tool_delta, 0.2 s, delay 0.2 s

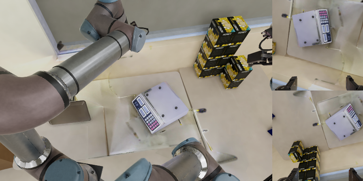R 416 471 385, 9 87 49, -99 2 15, 88. L -51 653 674, 15 96 24, -91 23 -34, 88. Camera 1322, 0 85 52, 100 0 0

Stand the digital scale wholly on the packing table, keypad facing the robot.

L502449680495513470500
